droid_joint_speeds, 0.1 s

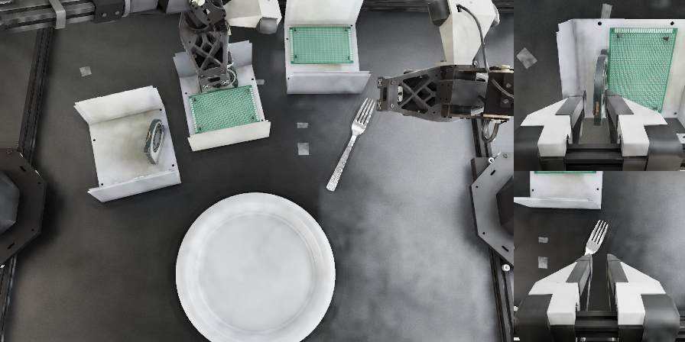R joints -16 -23 45 -28 54 86, 154 -219 153, 44 16 -89, 8 -99 -14, 14. L joints 33 23 3 -1 60 22, 246 76 67, 2 -8 -100, -98 -21 -1, 18. Camera -161 11 788, 29 -1 -96, 0 -100 1

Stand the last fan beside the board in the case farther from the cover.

[0.00, 0.00, 0.00, 0.00, 0.00, 0.00, 0.79, -0.01, -0.05, -0.05, 0.00, 0.10, -0.01, 0.73]
